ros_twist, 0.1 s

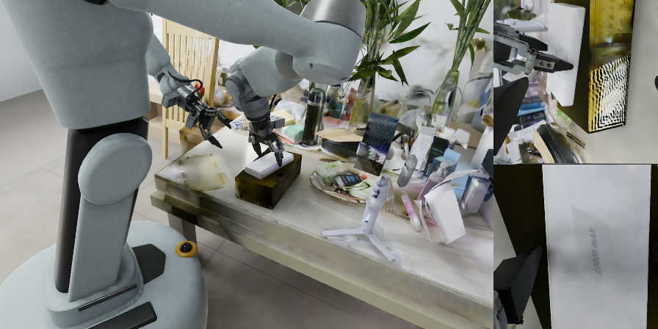R 429 -19 97, 28 1 -96, 25 -97 7, 83. L 347 129 129, 28 -87 -42, -22 36 -91, 94. Camera -49 -720 631, 41 73 -54, 87 -49 0

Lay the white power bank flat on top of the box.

right_twist: {linear: {x: -0.002, y: 0.001, z: 0.066}, angular: {x: 0.00, y: 0.00, z: 0.00}}
right_gripper: {position: 0.084}
left_twist: {linear: {x: 0.000, y: 0.000, z: 0.000}, angular: {x: 0.00, y: 0.00, z: 0.00}}
left_gripper: {position: 0.094}
